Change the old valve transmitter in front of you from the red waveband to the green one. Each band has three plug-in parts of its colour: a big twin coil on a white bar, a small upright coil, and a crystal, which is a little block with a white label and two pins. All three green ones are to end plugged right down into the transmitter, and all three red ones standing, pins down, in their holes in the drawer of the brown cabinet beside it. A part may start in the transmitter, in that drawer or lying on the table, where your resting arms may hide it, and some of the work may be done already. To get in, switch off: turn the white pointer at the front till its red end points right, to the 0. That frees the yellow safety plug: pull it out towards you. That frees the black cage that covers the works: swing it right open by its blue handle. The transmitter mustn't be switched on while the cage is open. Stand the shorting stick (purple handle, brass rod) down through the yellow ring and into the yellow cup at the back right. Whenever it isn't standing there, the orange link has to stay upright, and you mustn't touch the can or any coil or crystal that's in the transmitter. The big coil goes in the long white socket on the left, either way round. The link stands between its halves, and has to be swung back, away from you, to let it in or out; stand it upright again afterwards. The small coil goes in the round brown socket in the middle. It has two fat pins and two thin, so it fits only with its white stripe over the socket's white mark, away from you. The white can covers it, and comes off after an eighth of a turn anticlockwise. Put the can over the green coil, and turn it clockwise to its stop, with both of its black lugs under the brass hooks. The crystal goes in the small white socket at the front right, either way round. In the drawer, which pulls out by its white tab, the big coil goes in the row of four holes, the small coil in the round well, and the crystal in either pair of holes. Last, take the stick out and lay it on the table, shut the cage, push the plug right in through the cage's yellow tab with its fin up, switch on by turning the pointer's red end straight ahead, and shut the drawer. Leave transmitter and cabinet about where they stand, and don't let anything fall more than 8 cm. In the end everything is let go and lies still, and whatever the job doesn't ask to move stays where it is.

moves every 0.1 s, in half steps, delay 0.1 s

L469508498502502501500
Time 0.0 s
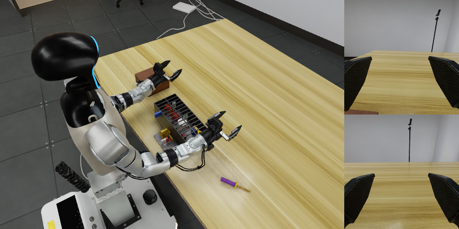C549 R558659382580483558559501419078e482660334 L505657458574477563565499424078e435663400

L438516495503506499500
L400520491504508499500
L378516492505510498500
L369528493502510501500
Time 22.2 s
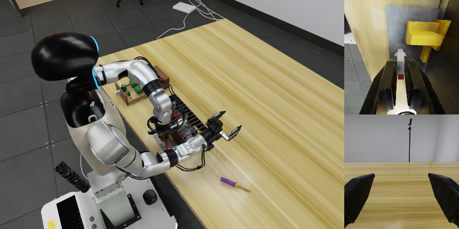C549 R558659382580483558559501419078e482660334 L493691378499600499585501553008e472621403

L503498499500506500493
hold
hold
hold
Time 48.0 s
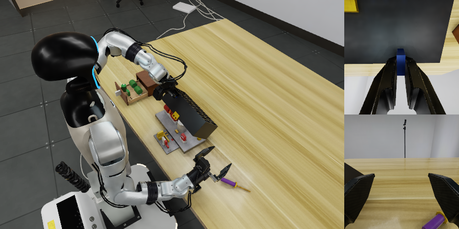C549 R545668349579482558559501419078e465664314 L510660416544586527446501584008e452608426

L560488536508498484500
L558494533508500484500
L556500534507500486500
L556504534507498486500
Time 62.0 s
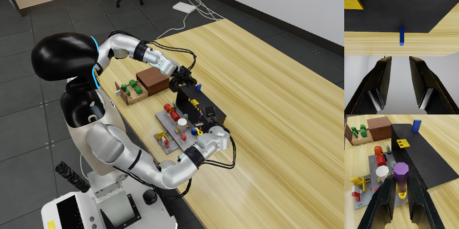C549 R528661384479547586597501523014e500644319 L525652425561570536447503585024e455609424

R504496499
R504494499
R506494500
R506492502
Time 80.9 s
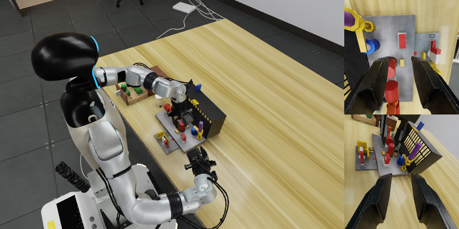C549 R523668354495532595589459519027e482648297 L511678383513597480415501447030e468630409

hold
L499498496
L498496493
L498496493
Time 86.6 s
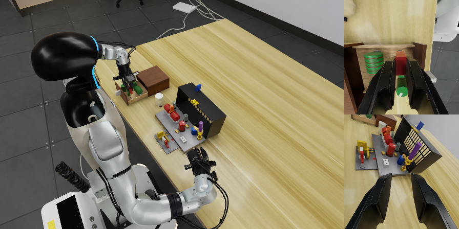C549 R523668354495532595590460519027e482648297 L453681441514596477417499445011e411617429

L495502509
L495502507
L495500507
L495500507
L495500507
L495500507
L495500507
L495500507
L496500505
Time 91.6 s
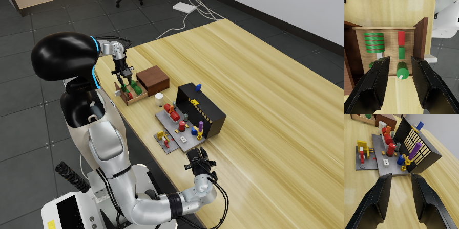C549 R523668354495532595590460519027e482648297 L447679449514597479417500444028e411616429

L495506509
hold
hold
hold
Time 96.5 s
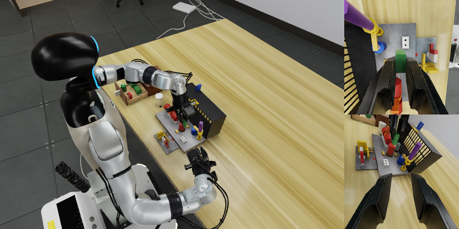C549 R523668354495532595590460518027e482648297 L513674382515595474414499449011e467629411

L499536485511494506491
L503528492506498500491
L506512500
L506500494
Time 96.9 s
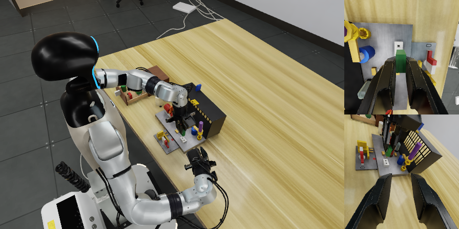C549 R523668354495532595590460518027e482648297 L512681381512597478417498444010e469632406

L506494494
L505494493
L505494493
L505492491
L505492491
L505492493
L507492492
L505492491
L506492494
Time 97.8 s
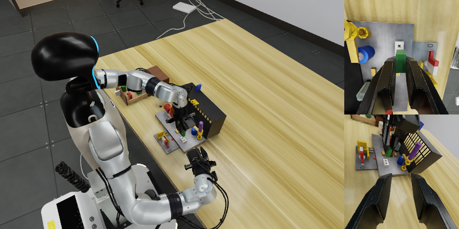C549 R523668354495532595590460518027e482648297 L512681381512597479417498444011e469632405

L506492494
L506492494
L507496492501504496491
L508502488499506496491
L508506490499506496491
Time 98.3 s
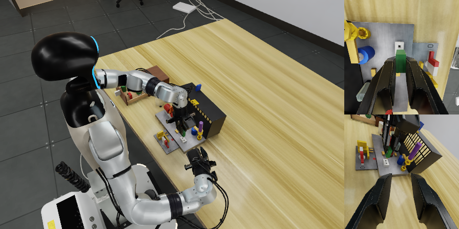C549 R523668354495532595590460518027e482648297 L512682381512597478417498444011e469633405

L507510492501506496491
L506506494501504496491
L506502494
L506496494
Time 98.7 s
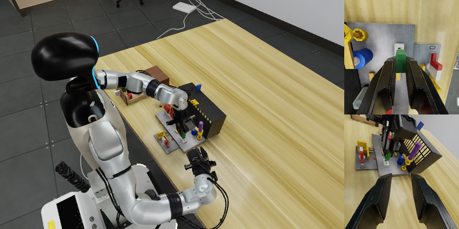C549 R523668354495532595590460518027e482648297 L512684381512597478417498445011e469634404

L506492494501504496491
L505492491501504496491
L505492491501504496491
L505492491501504496491
L505492491501504496491
L505492491501504496491
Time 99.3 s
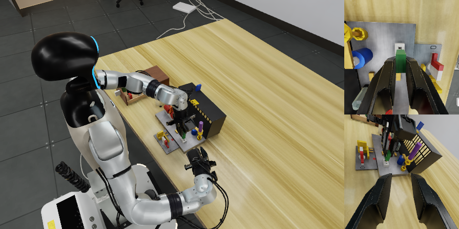C549 R523668354495532595590460518027e482648297 L512684381512597478417498444011e469634404

L505492493
L506492496
L506492496
L506492496
L506492496
L506492496
L504494495
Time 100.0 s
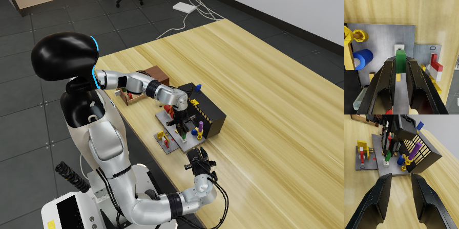C549 R523668354495532595590460518027e482648297 L513684380513597479416499445011e469634404

L503496497
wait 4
L500504500
L497508501
L497514501
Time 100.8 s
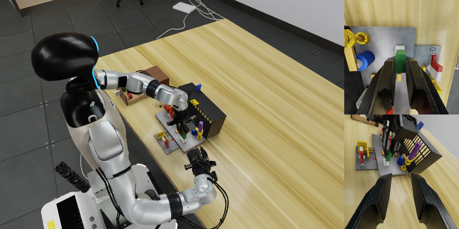C549 R523668354495532595590460518027e482648297 L513683380514597479416500446011e469634404

L497518501
L497516501
L497516501
L497518501
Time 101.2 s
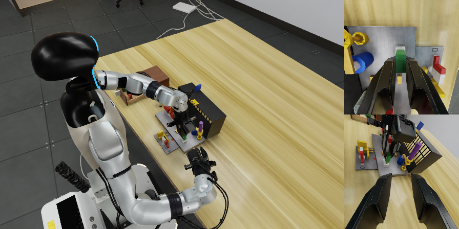C549 R523668354495532595590460518027e482648297 L513685380514597479416500446011e469635404

L497522501
L497516501
L498510499
L497506501
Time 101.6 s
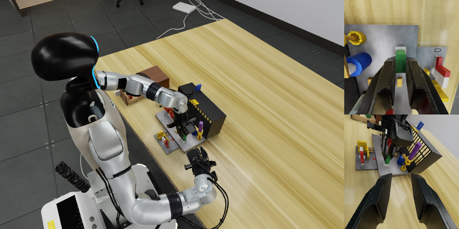C549 R523668354495532595590460518027e482648297 L513687380514597479416500446011e469636403

L497506501
L497506501
L498506499
L497506501
L497506501
L497506501
L497506501
L498506499
L498506499
L497506501
L497506501
L498506499500500500515
L497506501500500500515
L497506501500500500512
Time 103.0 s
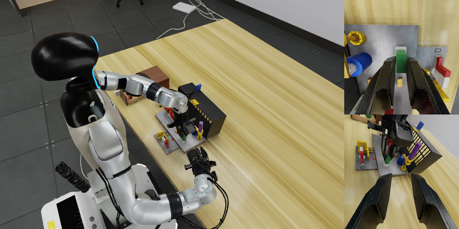C549 R523668354495532595590460518027e482648297 L514687380514597479416501446023e469636403

L496506499
L496506501
L496506501
L496504499
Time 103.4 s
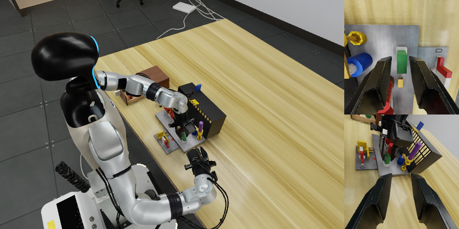C549 R523668354495532595590460518027e482648297 L513688380514597479416501446024e469636403

L494490504
L494478506
L490454509
L488438511
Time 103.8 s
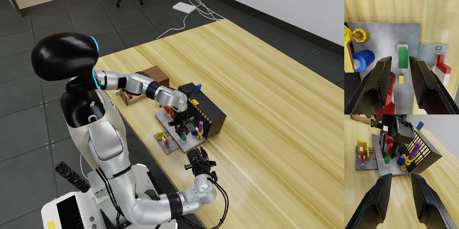C549 R523668354495532595590460518027e482648297 L513684382515597480416502446024e468634405

L486440510
L486450504
L485472507504516501500
L483484518512530496500
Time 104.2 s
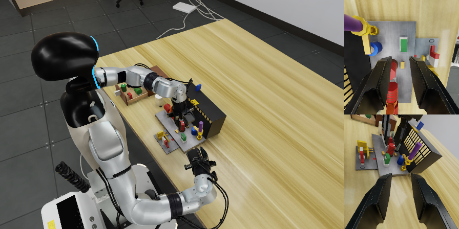C549 R523668354495532595590460518027e482648297 L512674384516597481415503448024e468629409

L478494528526550492500
L473496535533564490500
L472494539539572490505
L469494540539574490505
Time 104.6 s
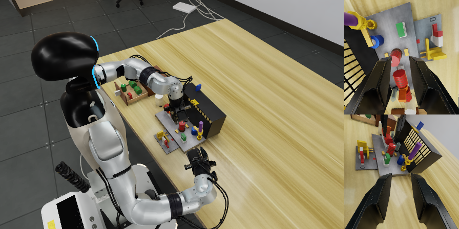C549 R523668354495532595590460518027e482648297 L509673390517598493403515480026e465624415

L469494540541574491505
L469494542541574491500
L469494540542574494500
L469494540542572494500
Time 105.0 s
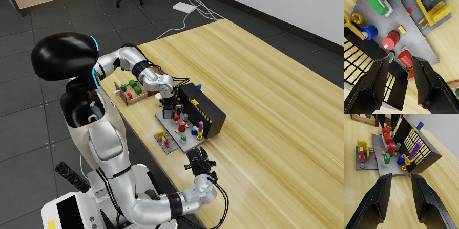C549 R523668354495532595590460518027e482648297 L504671398523597509406519527030e460617421

L471494541542572494500
L471494541542572494500
L477498536540566495500
L480502533537560496500
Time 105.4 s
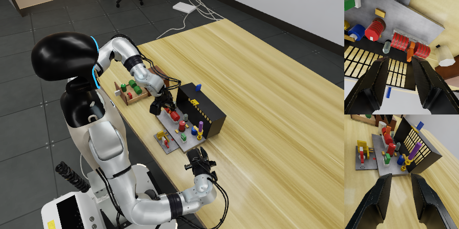C549 R523668354495532595590460518027e482648297 L499669405534592522427511567030e454612425

L486506529529548495500
L489506526525540496500
L493506514513522498500
L496504505506510500500
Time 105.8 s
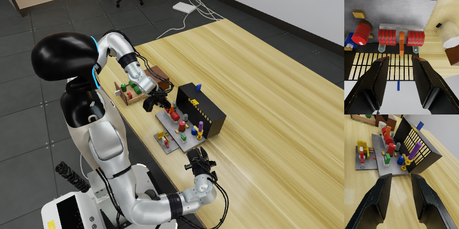C549 R523668354495532595590460518027e482648297 L497669408542587526446501584030e451609427

L499504502
hold
hold
hold
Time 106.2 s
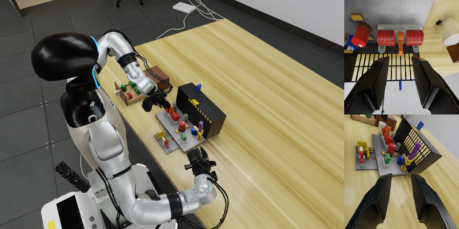C549 R523668354495532595590460518027e482648297 L497670408542587526447500585030e451610427

hold
L506516508500498500493
L511528512500498500493
L512534513500498500493
L509522511
L507518509
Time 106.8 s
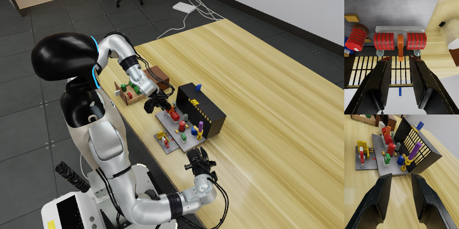C549 R523668354495532595590460518027e482648297 L499674410542587526447500585022e452612426

L507516509
L508518507
L508516507
L506516506
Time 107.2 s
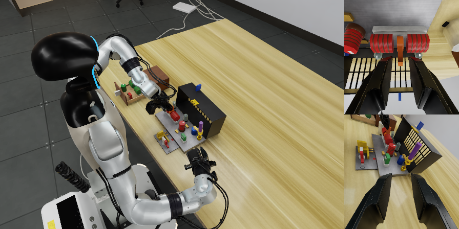C549 R523668354495532595590460518027e482648297 L500677411542587526447501585022e453613426

L506516508
L504514506
L502508505500498500493
L501504503500498500493
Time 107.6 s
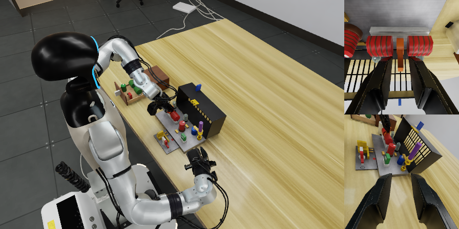C549 R523668354495532595590460518027e482648297 L501679411542587526447500585019e454615426

L499502502500498500489
L499502502500498500490
L499502502500498500493
L499500502500498500495
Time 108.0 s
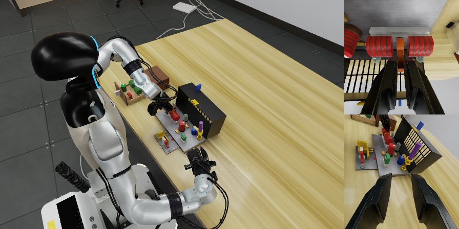C549 R523668354495532595590460518027e482648297 L501679411542587526447500585007e454615426

L499500502498498499495
L499500502498498499495
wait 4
L504502506499500504494
L509502510497500508494
L520504515494500511494
L529508521491498514494
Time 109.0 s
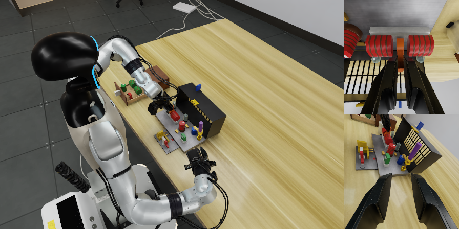C549 R523668354495532595590460518027e482648297 L502679412539589524447501585007e455614425

L534514524490498516494
L534518524488498517494
L522514516492498512494
L517516512492498510494
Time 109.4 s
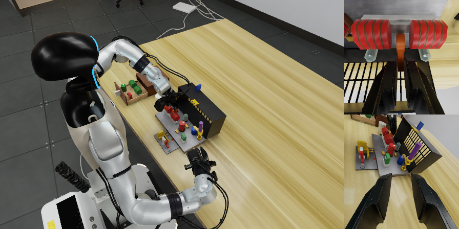C549 R523668354495532595590460518027e482648297 L508681415531593519447501585007e458615422

L517518512494498511494
L517520512494498511494
L511514510495498507494
L506514506496500505494
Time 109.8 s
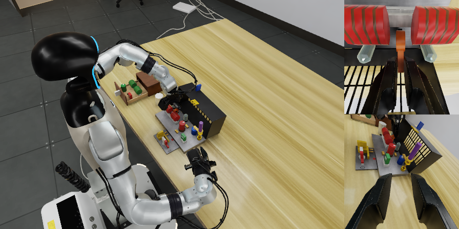C549 R523668354495532595590460518027e482648297 L510683417526595515446501584007e462616419

L508516507496500505495
L508518507495498507494
L506514506496498505494
L504514506496498505494
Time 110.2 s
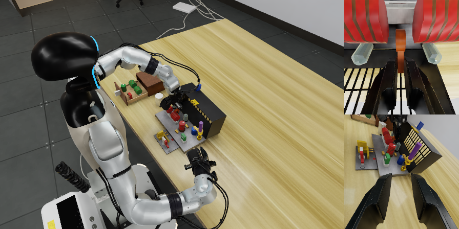C549 R523668354495532595590460518027e482648297 L512685418522597513446501584007e464618417

L504516506496498505494
L504514506
L501508504
L499504504
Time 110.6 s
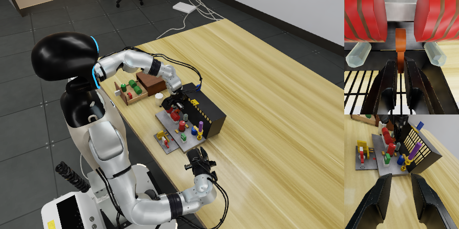C549 R523668354495532595590460518027e482648297 L512687418520597512447501584007e466620415

L499504502
L499506504
L499504504
L499504504
L499506504
L499504502
L499506504
L499504502
L499504504
L499504504
L499506504502500501515
L499504504502500501515
L499504504502500501512
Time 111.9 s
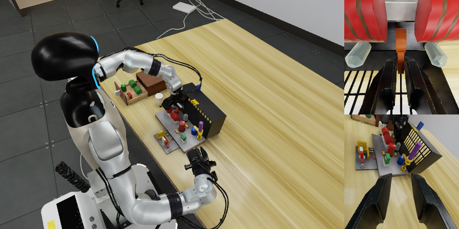C549 R523668354495532595590460518027e482648297 L512687418520597512446501584019e466620415

hold
hold
hold
hold
L498486499
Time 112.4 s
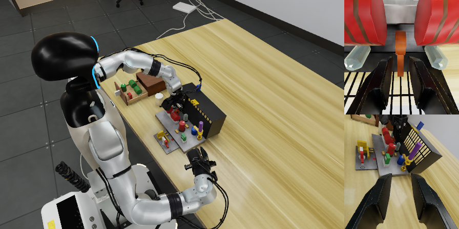C549 R523668354495532595590460518027e482648297 L512688418520597512446501584021e465620416

L497470497
L492454493
L492446487
L491450484
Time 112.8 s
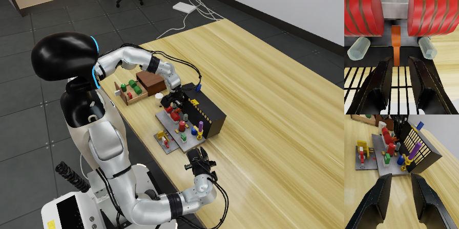C549 R523668354495532595590460518027e482648297 L511681419521597513446500584021e464616417

L491456482
L477470498499486502500
L461478514501470503500
L446486532506448502508
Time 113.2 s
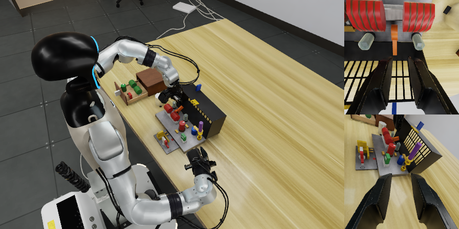C549 R523668354495532595590460518027e482648297 L507676420518597516440498580021e459612421

L440488538508436501508
L436492544511428499512
L432494549511426499508
L429496547511424498511
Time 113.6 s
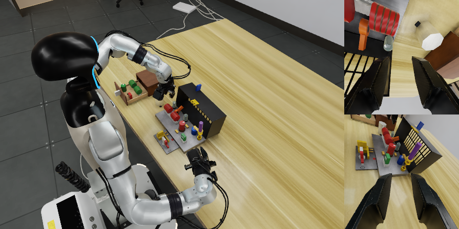C549 R523668354495532595590460518027e482648297 L496674429510595528413494549035e452610426

L426496548511422498508
L425496546514422496510
L423496545515422494507
L418500541517424495500
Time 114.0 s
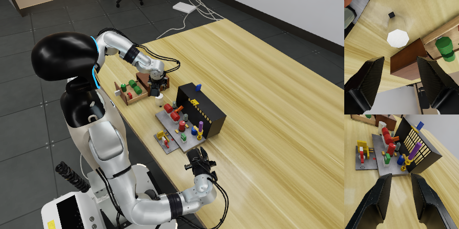C549 R523668354495532595590460518027e482648297 L483673439497592538400495504047e446610429

L417502539517424495500
L419512533517428495500
L420520529516432497500
L432528519513448500500
